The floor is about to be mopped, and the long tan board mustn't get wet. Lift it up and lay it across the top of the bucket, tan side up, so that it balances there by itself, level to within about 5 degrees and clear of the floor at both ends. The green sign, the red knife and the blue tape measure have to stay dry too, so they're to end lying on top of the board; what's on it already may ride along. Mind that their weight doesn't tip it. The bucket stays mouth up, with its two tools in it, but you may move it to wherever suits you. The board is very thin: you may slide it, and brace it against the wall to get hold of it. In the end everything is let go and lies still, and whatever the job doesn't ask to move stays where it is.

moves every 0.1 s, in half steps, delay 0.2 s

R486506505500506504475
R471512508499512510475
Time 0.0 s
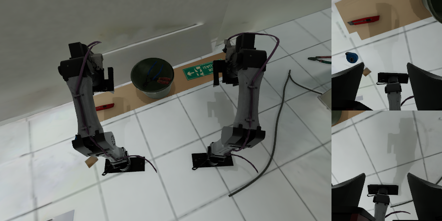C562 R560661368495589546600502506087 L424662360496590544600500508087

R449520513499520516486
R435522516499528520500
R427522513498534524500
R427520511498538524500
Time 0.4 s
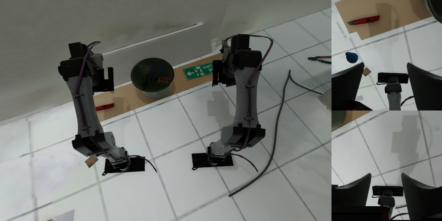C562 R553665371492589544600508501062 L424662360496590544600500508087

R427518507496540526500
R427516507496542526500
R427514509496542526500
R425516509494542524500
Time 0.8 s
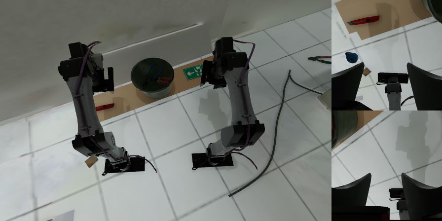C562 R541670373488590543597520485062 L424662360496590544600500508087

R425516509494544524500
R425520511492544524500
R427524513492544524500
R427528513493544522500
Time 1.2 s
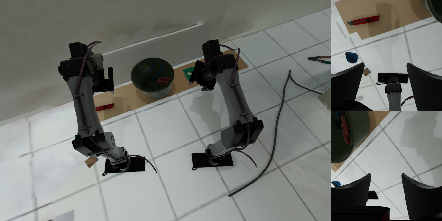C562 R528672374485589543590530468062 L424662360496590544600500508087

R425528511491544521500
R425526511491544521500
R425526513493546522500
R427528513493546522500
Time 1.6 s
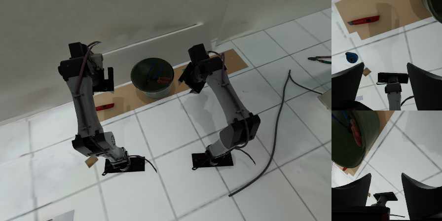C562 R516676375483589542578538451062 L424662360496590544600500508087

R427528511493546522500
R427530511493546522500
R431528509495544520500
R441526510495540518500
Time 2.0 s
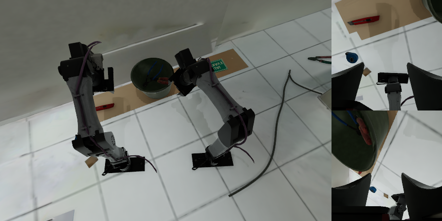C562 R502681376480588542563545436062 L424662360496590544600500508087

R453520509495536514500
R473514508497526508500
R477512508499522508500
R477512508500520506500
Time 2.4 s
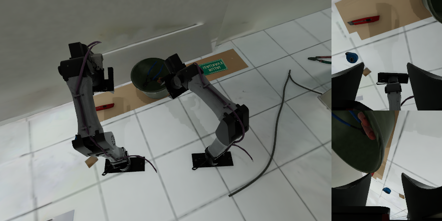C562 R494684376479588543548547426062 L424662360496590544600500508087

R476512504500516504500
R478514504500514504500
R481512507500514504500
R484512505500512502500
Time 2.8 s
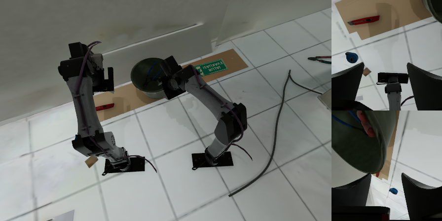C562 R490685377479587544541549423062 L424662360496590544600500508087

R484512505500512502500
R484510505502510502500
R490510505502508500500
R496508504500506498500
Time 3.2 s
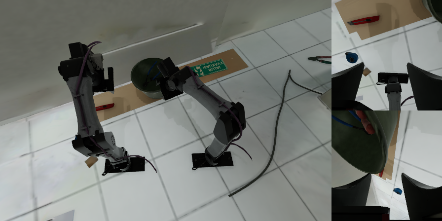C562 R487686377479587545536549421062 L424662360496590544600500508087

R498508504
R498506504
R498504504
R498502502
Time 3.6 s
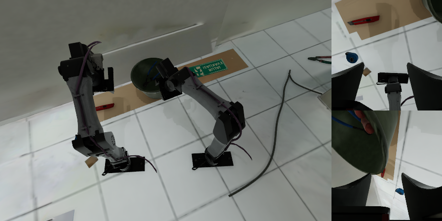C562 R487687377479587544534549420062 L424662360496590544600500508087

hold
hold
hold
hold
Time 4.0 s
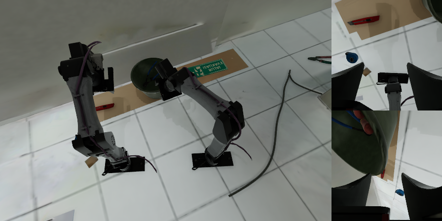C562 R487687377481587545534549420062 L424662360496590544600500508087

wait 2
R495510508
R493524516
R488544527
R490564529
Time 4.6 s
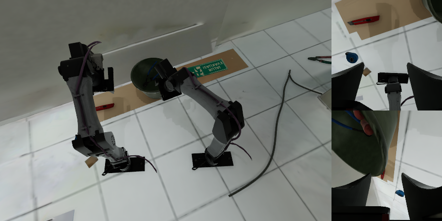C562 R485688379480586546533551421062 L424662360496590544600500508087

R494578530
R496582528
R498578530
R500578532
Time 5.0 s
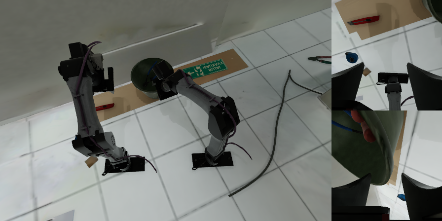C562 R481698385480586547533551421062 L424662360496590544600500508087

R505556518
R508536505496498498460
R508514499498498500460
R508508499498498502460
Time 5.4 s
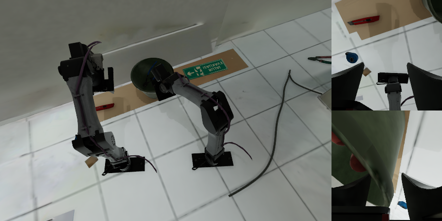C562 R481706388481587546534550420044 L424662360496590544600500508087

R508506501498498500476
R508502505500500502484
R507500509502500502485
R506502506502500500485
